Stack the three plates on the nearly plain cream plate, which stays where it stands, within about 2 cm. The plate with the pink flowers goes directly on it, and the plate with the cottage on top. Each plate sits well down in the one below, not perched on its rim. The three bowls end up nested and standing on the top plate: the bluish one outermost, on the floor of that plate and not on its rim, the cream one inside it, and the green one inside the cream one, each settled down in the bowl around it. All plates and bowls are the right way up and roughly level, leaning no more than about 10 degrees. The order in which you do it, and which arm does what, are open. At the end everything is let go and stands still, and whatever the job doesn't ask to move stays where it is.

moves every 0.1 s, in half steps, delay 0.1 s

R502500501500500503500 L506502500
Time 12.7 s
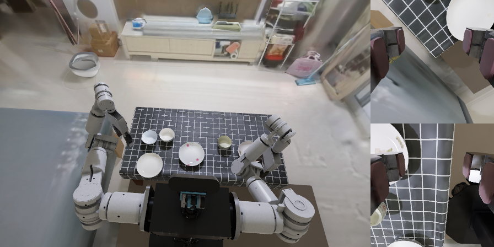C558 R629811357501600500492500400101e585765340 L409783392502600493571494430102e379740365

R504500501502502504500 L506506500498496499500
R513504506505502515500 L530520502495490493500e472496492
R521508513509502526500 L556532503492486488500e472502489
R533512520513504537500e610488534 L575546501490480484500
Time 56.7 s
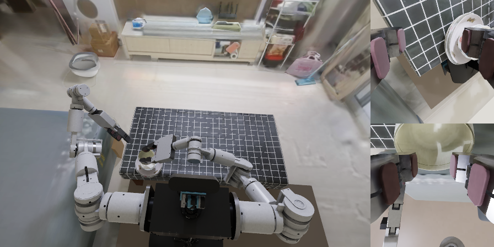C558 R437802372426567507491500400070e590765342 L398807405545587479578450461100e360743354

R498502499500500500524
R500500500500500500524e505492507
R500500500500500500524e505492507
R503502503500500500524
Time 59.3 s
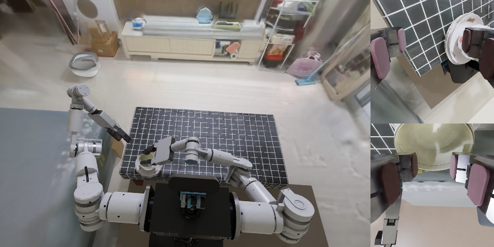C558 R437811371428570506491498400070e589764342 L398807405545587479578450461102e360743354

R503530500500500500524
R500514500500500500524
R500506500500500500524
R500502500501500498460
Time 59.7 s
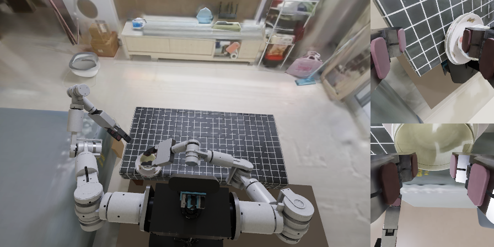C558 R438816371428570506491498400070e591766341 L398807405545587479578450461102e360743354

R500502500501500498460e503490508
R500500500500500500460e503490508
R502500501500500500483
R500502500500500500505
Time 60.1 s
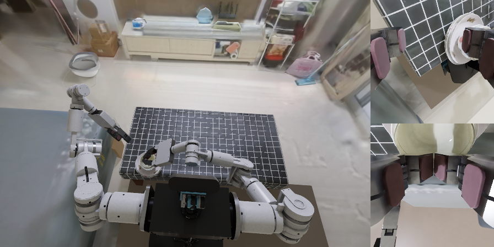C558 R438816371428570506491499400015e591765342 L398807405545587479578450461102e360743354

R500500500500500500505
R500500500
hold
hold
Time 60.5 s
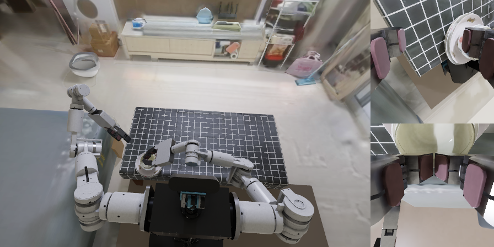C558 R438816371428570506491499400015e591765342 L398807405545587479578450461102e360743354

hold
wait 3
R501492498
R503486500
R508462499
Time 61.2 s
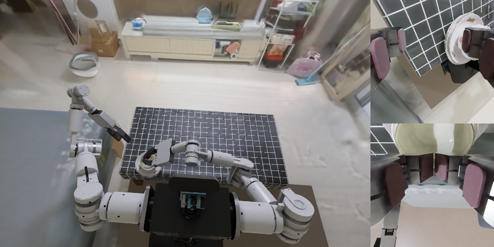C558 R438815371429570506491499400015e592764342 L398807405545587479578450461102e360743354

R514440499
R517432501
R520436501
R537454500500500500540
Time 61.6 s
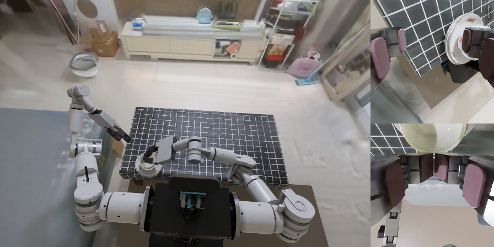C558 R441804370429570506491499400015e593760345 L398807405545587479578450461102e360743354

R552468497500500500540
R571478500500500500540
R582480499502500501540e556530493
R574484500502500501529e544534488
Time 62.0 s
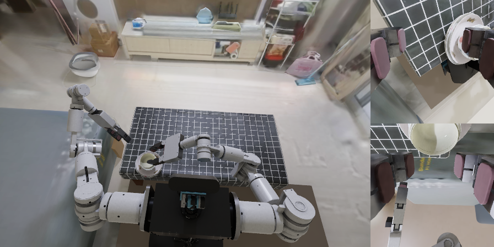C558 R453797370429570506491499400083e601760347 L398807405545587479578450461102e360743354

R558488497499500502511
R534492500
R517496501
R506498500e492512494
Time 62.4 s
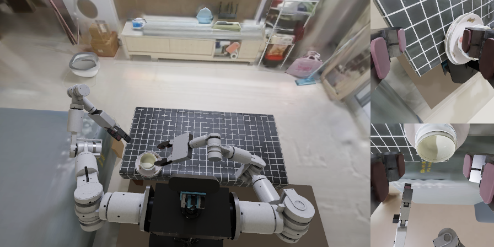C558 R464795370428570506491499400101e608764346 L398807405545587479578450461102e360743354

Re488510492
hold
hold
hold
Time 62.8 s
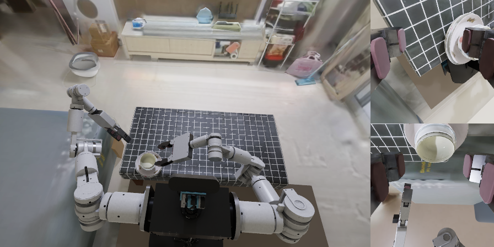C558 R464795370428570506491499400101e608765345 L398807405545587479578450461102e360743354

hold
hold
hold
hold
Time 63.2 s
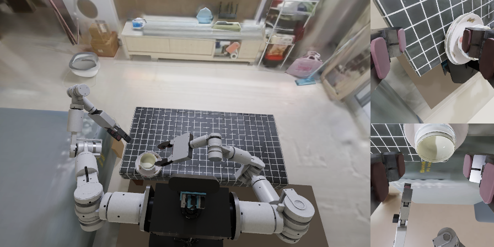C558 R464795370428570506491499400101e608765345 L398807405545587479578450461102e360743354

hold
hold
hold
hold
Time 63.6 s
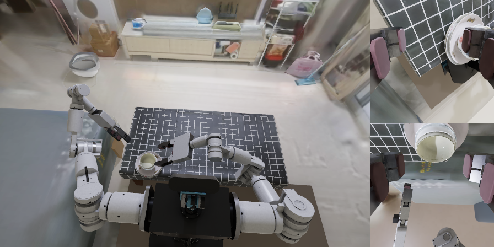C558 R464795370428570506491499400101e608765345 L398807405545587479578450461102e360743354

hold
hold
hold
hold
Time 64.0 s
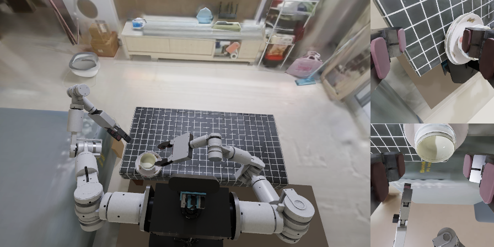C558 R464795370428570506491499400101e608766345 L398807405545587479578450461102e360743354

done
